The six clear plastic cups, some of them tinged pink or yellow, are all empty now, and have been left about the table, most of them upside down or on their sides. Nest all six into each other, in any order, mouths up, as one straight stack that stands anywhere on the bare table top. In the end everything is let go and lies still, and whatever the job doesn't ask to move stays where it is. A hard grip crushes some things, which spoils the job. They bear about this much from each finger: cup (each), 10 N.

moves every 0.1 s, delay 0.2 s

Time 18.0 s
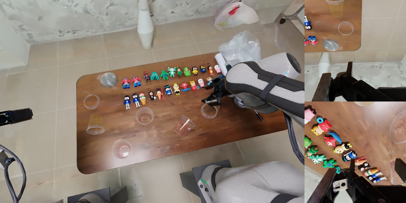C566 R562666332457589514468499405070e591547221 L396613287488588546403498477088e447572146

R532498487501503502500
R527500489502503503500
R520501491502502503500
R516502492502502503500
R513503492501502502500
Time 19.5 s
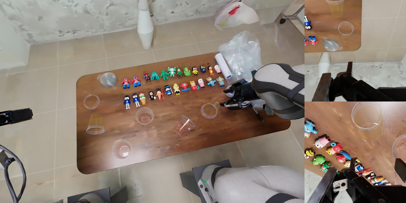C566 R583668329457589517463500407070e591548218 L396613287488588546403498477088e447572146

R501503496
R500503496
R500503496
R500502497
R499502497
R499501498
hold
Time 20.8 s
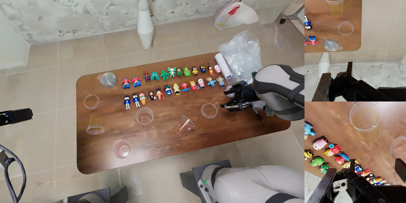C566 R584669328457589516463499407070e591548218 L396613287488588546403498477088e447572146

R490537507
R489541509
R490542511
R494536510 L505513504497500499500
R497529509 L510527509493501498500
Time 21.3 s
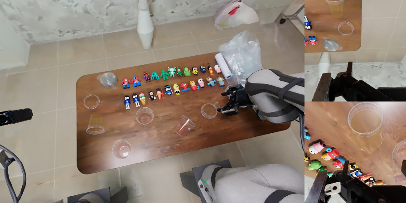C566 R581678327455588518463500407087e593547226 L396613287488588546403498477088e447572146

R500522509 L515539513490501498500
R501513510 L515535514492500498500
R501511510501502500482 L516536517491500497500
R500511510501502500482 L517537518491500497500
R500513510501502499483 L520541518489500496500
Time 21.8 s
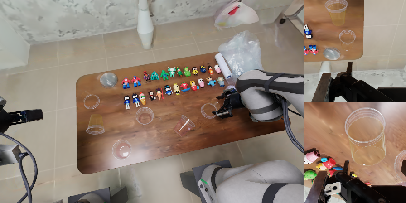C566 R580688327456588516464499407087e592546238 L399622289489592538402497479088e445567150

R500512509 L517532516492500496500
R501512509 L518534517491500496500
R500514508 L518535518491500496500
R501518505 L520538519489500495500
R501518503 L517529517491499496500
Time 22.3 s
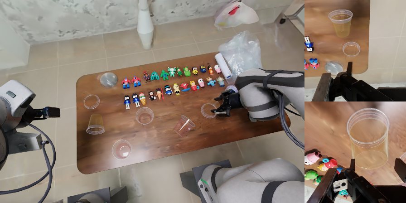C566 R580690329455587518463500407069e591546242 L404636293492596526402497480088e441558161

R502521500498500497500 L518530519491499496500
R502523498497500497500 L518532521490499496500
R502525496496500496500 L521537522489500495500
R502526494495501496500 L517530519491500496500
R502527493494501496500 L518532520490499496500
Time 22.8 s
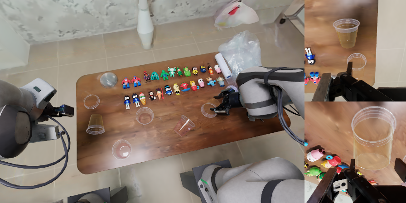C566 R580690331453586522463503407069e590546245 L409649297495599514402497482088e438551175

R502527493494500496500 L518534521490499496500
R502522498497500497500 L521538522489499496500
R501513504 L518530520491499496500
R500509507 L518533520490499496500
R499507508 L519535521490499496500
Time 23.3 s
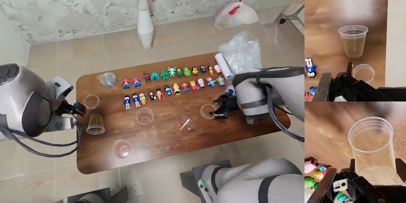C566 R580697328455588517463499407069e587546251 L414662301497600501401498483088e434546194

R498506508 L520537521489499496500
R498506508 L518532518491499496500
R498506507 L516530517492499497500
R498506507 L514526514494499497500
R499506506 L512521512495498498500
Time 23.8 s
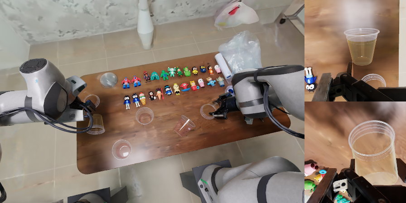C566 R581698328456588518463500407069e585547255 L418675306500599489401498485088e430545213

R499507506 L511518510496498498500
R499507506 L510514509497498498500
R499507505 L509511508498499498500
R499507505 L508509508498499499500
R499508504 L508509508
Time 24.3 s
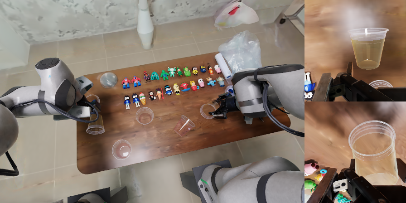C566 R581699328455587518463500407069e585547255 L421683308502598482401499485088e428547224

R499508504 L508509507498498499500
R499508504 L507509507
R499508504 L506507506
R499508504 L506504506
R500508503 L505501505
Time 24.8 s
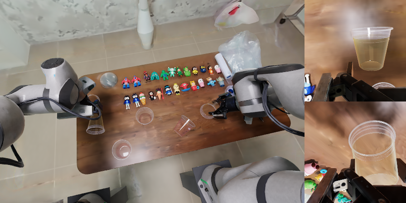C566 R580699329455587519463501407070e584547256 L422687309502598480401499485088e428548229

R501507501 L505500505
R502506499 L505499504
R502506498 L505499504
R503505497 L505499503
R503505497 L504500502
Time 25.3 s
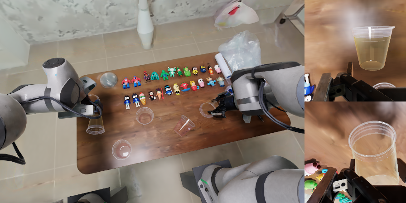C566 R580700330455587519463501407070e583547258 L422687310503598479401499485088e428549230

R503505497 L502500501
R503505497
R503505497
R503505497
R503505497
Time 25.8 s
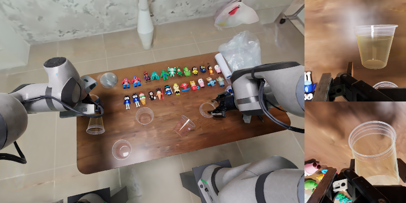C566 R580700330455587519463501407070e583547258 L423687311503598480401500484088e428549231

R503505497
R503506497 L499513499
R503508497 L499526499500499500500
R503508497 L499540500
R503508496 L499550500
R503508496498500498500 L499541499
R503501496498500498500 L499539498
R503494496498500498500 L498536499
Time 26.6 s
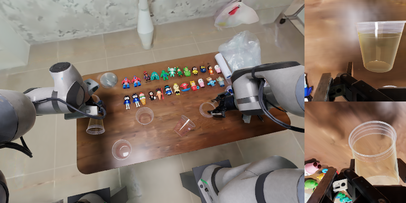C566 R580700331455587519462501407070e583547258 L424697312504598480402500482088e427552237

R503481496498500498500 L499529499
R503468495498500498500 L500523499
R502462496496500492500 L503512494
R499458498497499488500 L507501490
R497460500498499483500 L507494485
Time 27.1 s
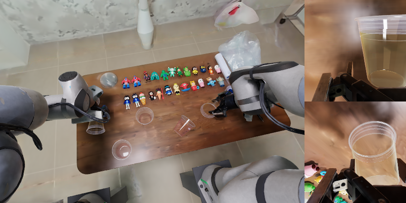C566 R581699330458590513466497406070e584547256 L425709311505598479402501481088e425556246

R496464500498498480500 L507490480
R497471501498497478500 L503489475501501501494
R499477503498496477500 L500487471501501501494
R501484505497496476500 L498487469501501501494
R502488507496496475500 L498488468
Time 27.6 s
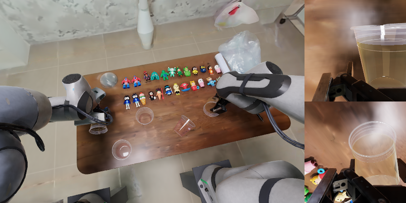C566 R580691330477597502471495404070e586545246 L427711309505597478402501482088e426557247

R503492509496496475500 L499490469
R505495512496496474500 L500491471
R506499514497496473500 L501490472
R507501515497495473500 L502488473
R507501515498495473500 L502484475
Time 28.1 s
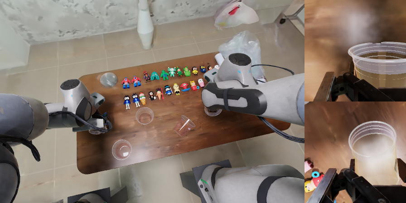C566 R577690330510599493480495402070e580545248 L427709300504597477402500482082e427554242

R507501516498495473500 L503480476
R507501516499495472500 L502477477500501500500
R505500517500494472500 L502474477496501499500
R503501517502494472500 L501471478488502498500
R502501517503493472500 L501468480482502497500
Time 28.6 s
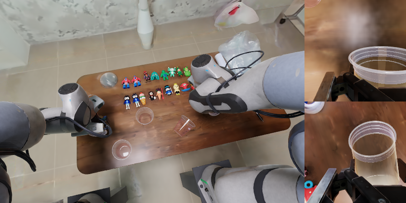C566 R578694331542590488487492401070e574548261 L428707295505597477402500481082e427551237

R503500517503493472500 L501469488481497496500
R503500517504493472500 L500472495483491495500
R503500518505492472500 L499478498484486495500
R502500518506491473500 L497485498483482495500
R502501518506491473500 L497490499483481494500
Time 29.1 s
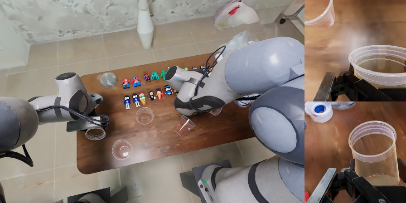C566 R578697331570570489494490401070e565555275 L430696290510590458403500476082e427550234

R501501518507491473500 L498492500482480494500
R501506519507491475500 L499493502483480493500
R500512519508491477500 L500492502483480492500
R500508519508493484500 L501492503483481491500
R501502519508495491500 L501491503484481491500
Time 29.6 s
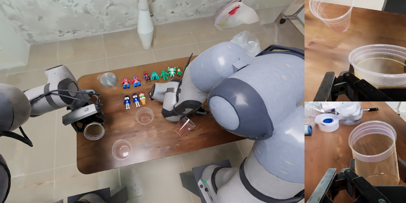C566 R579702331590544496501489401070e553566287 L431691289529579446412501453082e423554241

R500496520508496497500 L502491504484481490500
R500496520509497502500 L503491505485480490500
R500495519509497503500 L503491505485480489500
R500495518509497503500 L503492505485480489500
R500495513507497502500 L503492504486480488500
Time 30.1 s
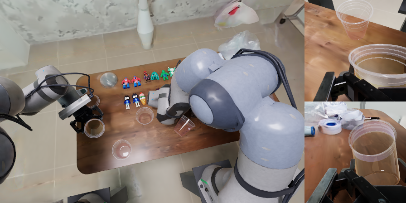C566 R579704332595532500503489401070e547574292 L433688291553563443426502433082e418559249

R501494508504498502500 L504492504487481487500
R501494503 L504492504488481486500
R501494500 L504492504488481486500
R502495498 L504492504489480485500
R501496496 L504492504489481485500
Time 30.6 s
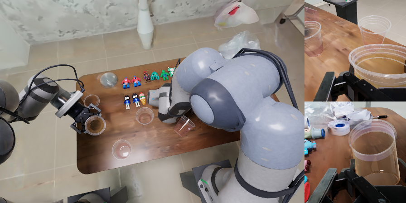C566 R578704336594533504506496400070e547574292 L436686294576544452445502416082e411564254

R501498495 L501494502492486489500
R500500496 L501497501494490492500
L502500501495492493500
L504501502496493493500
L504502501496493493500
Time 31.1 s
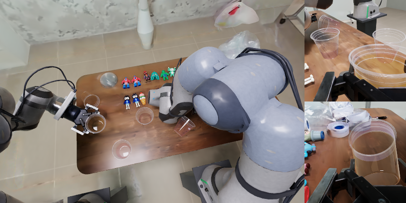C566 R579703336594534505506496400070e548572291 L438685296590528465463501407082e405569257

L502501499497495495500
L500500498497497497500
L499497497498499498500
L498496497
L498495497
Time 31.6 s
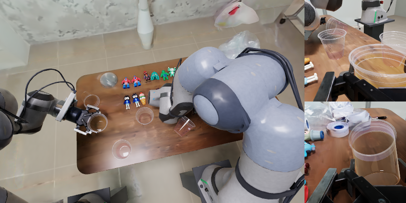C566 R579703335594534505506496400070e548572291 L439686298593522471470500405082e403572258

L498496496
L498497496
L498498497
L499499497
L500500497
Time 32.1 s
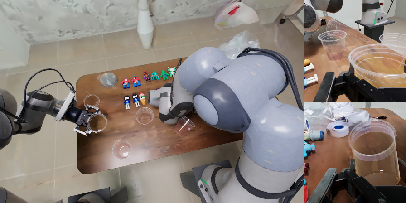C566 R579703335594534505506496400070e548572291 L439685298593521471470500405082e402572258

L500500498
L501500498
L501500498
L500500498
L500500498
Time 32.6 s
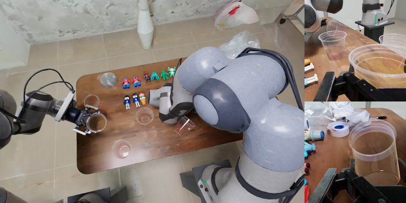C566 R579703336594534505506496400070e548572291 L439685298594520471471500404082e402572258

L500500498
L500500498
L500500498
R498503501500501508518 L500500498
R497505501500501516518 L500500498
R496505501500502524517 L500500498
R498499499499502527505 L500500498
R499493496499502529500 L504507497501500500500
R499491493499502529500 L508514496
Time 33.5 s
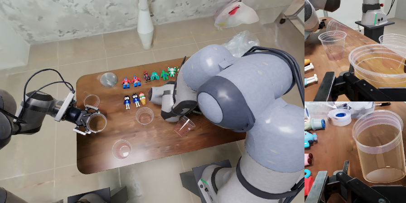C566 R577708338588547504506497400087e552570291 L439685297594520471471500404082e402572258

R497491490499502530500 L512520495502501500500
R495493488499502530500 L514526496504501500500
R494495487499502530500 L512527498504501499500
R494495487499503529500 L509526501504500499500
R495496489499503529500 L504523504504499499500
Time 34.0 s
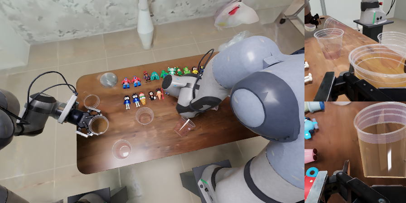C566 R575709340566575503506499400087e564560283 L441689295593520470470498405082e402573259

R495496490500503529500 L500521506504499499500
R495496492500502529500 L499516508504499499506
R495496493501502528500 L497513510504499499506
R502493498501502520500 L492510512504499499506
R509490503501501511500 L488509514504499499500
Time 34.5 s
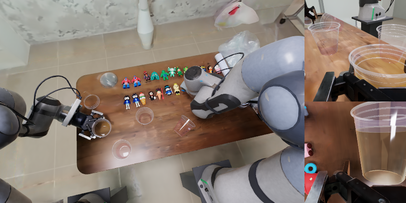C566 R573711339534594500505499400087e574555277 L443695293593521469469498405085e402576262

R513487502501501505500 L476506516504499499500
R514485501 L466504518503499498500
R514485498501501502494 L457497519503500498500
R515486495501501502494 L452490519502500498500
R514488493500501501495 L457489517
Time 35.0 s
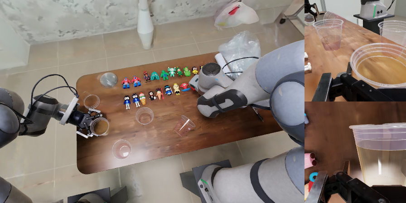C566 R576711341522598500504499400087e578554276 L439695296593522471470500405088e401577262

R516490491 L466487515503500506500
R517491491 L474485513505501514500
R518491491 L482484513507501521500
R519491493 L486482514509501526500
R518489494 L491482514510500529500
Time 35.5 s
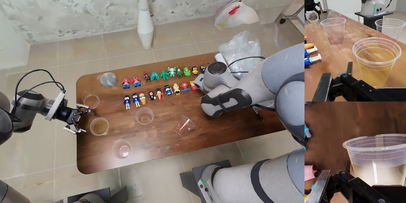C566 R582709341522598500505499400082e580553274 L424691301592527472471501404088e398576260

R517487494 L494483512510500529500
R516484494 L495486512510500529500
R514481494 L494489513509499529500
R512477494502501499500 L493491514509499528500
R511474494501501496500 L493492515509499528500
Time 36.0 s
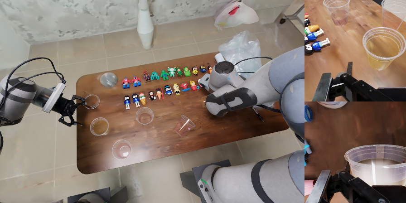C566 R589708341522597500505499400082e581553273 L420685308577559476470501405088e408562249

R510470492501501488500 L492493516509499528500
R511467492501501481500 L493493518510499528500
R507465493502500476500 L493492519510500527500
R502464496503499474500 L494492519510500527500
R500467499503498473500 L494491520510500527500
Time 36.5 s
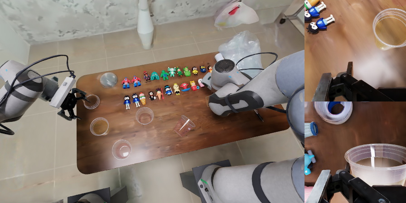C566 R594702340533594500505499400082e581550268 L417683315552584484470500405088e418553239

R500470501504497472500 L495491521510499527500
R503473502504497472500 L496491521510499527500
R505475503505496472500 L496490522510500526500
R507478504505496472500 L496490522510500526500
R508482505505496472500 L496490523511500526500
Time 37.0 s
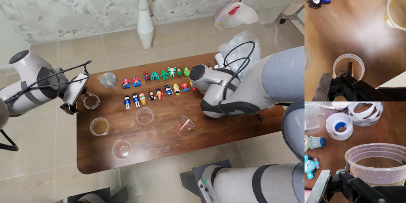C566 R595693339562578505510498401082e575549266 L414681323519598493470499405088e425550232

R508487506505496472500 L496490524511500525500
R508489507505496472500 L498490524511500525500
R508491507506496473500 L498491524510500524500
R508492507506497475500 L499491523510501522500
R505494506505497480500 L500494520508501516500
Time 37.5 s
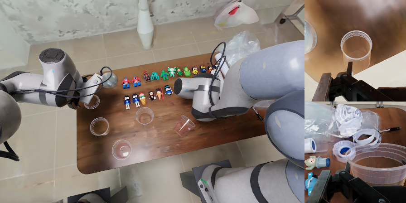C566 R599686340585551514517499401082e570552270 L411679330483598503471498404088e428549230

R504497505504498484500 L501498519506501512500
R504499505504498488500 L499501518504501509500
R504499505504499490500 L498504518503500508500
R505499504504499491500 L498506519503500508500
R505499503504499491500 L498506521503500508500
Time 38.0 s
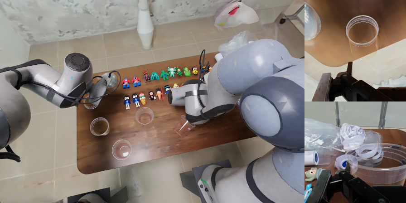C566 R602685341593532519520498402082e565557280 L410677334464593511470500405088e429549231

R504499503504498491500 L499505521503500508500
R503499502503499493500 L500504518502500505500
R501498502503499495500 L500502516501500503500
R500497502503500496500 L499501514
R500495502503500497500 L498500513
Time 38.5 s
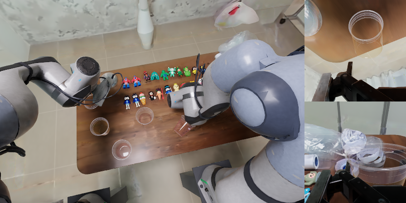C566 R604686342595524520521498402082e563561284 L410679337457589513470500404088e430550234

R500495501503500497500 L498500512
R500496500 L498500512
R500498500 L499501510
L499501508
L500502504
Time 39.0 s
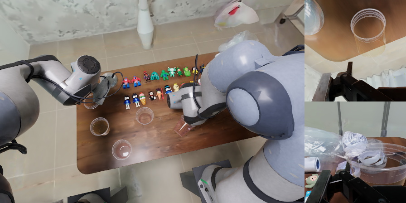C566 R604685343595521521522500402082e562562285 L410679338456589514470500404088e430551235

hold
hold
L500498498
L500498498
L500498498
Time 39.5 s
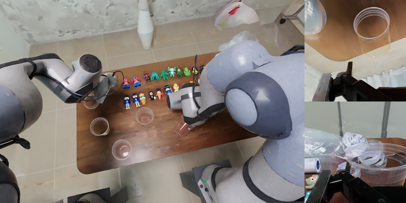C566 R604685343596520521522501402082e561562286 L410680340456589514470500404088e430552237

L500498498
L500498498
L500498498
L500498498
L500498498
R504507500501500501500 L500498498
R509513502503501501500 L500498498
R513520503505501502500 L500498498
R515525505506501502500 L500499498
R512527504504501502500 L500500497
R507526503502500502500 L501501497
R501523503 L501501497
R497520503 L501501498
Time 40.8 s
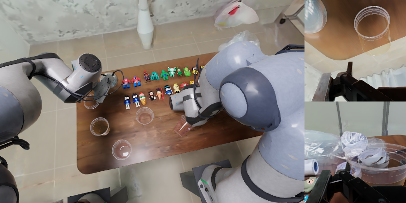C566 R608690343596519521520506402082e561565290 L410679340455588514471500404088e430551237

R496516502500500503506
R494513502500499503506
R490509500500499503505
R486506499
R474503496
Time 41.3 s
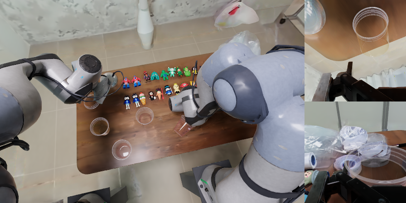C566 R607696343596519521520506402088e560569294 L410679340455588514470500404088e430551236

R464501492
R456493488
R452485486
R458481487
R462473486498498506500
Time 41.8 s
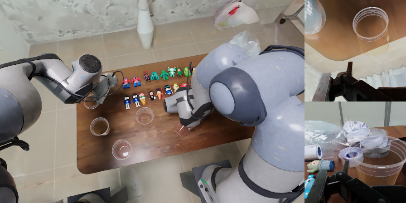C566 R600697343595521523522507403088e558570293 L410679340455588514470500404088e430551236

R467466485495495512500
R469465478492492517500
R470467471489490521500
R470472463488488523500 L493511502
R471478459488488523500 L487523503
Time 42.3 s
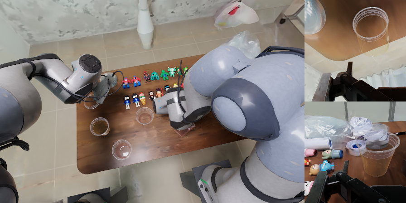C566 R584692341592527527526507404087e555565286 L410679340455588514470500404088e430551236

R472483457487487522500 L487529504
R472487458487487522500 L490534504
R471489459486487521500 L494535505500500500482
R471489460486487521500 L497533506500500500482
R469489461486487520500 L498530506500500500483
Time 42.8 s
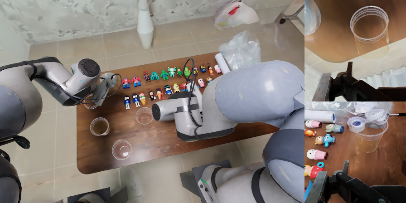C566 R570687329575557534540502409087e565549260 L407684339455588514470500405087e429552239

R468489462486487520500 L498528507
R466489462486487520500 L497524508
R465489463486486520500 L497524508
R465490463486486520500 L497527507
R465490464485486520500 L497530506
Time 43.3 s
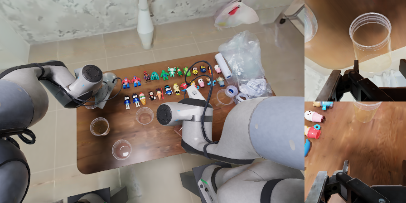C566 R559687317555578529552495415087e573545240 L407690339455588515469501405070e429554243

R466492465486487519500 L497532505
R469493469487489517500 L497534505
R472494473489490515500 L497536504497499499500
R481495481493493511500 L497535503497499499500
R483498485495494510500 L497537502497499500500
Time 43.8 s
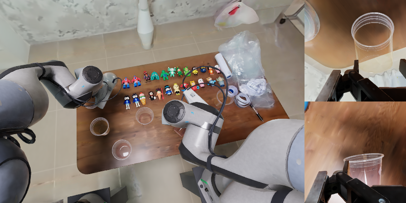C566 R547685305535592518564491424087e583545229 L407691340455588517469502405070e429555244

R485500486495495509500 L497535503497499500500
R485501486495495509500 L498525508
R486501487496496508500 L498515511
R486501489496496507500 L498509513
R487501489496496507500 L497508512
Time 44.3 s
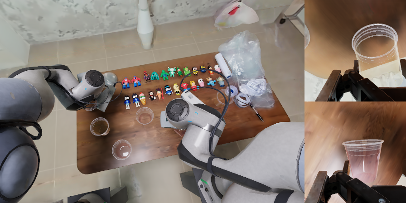C566 R543686301528595513569490428087e586546228 L407699337456589513470499405070e429557248

R487501489496496507500 L497508511
R487502490496497507500 L498510510
R489501492497497506500 L498510510
R490500494498498505500e511501500 L498510510
R492499495498498505500e510501499 L498509510
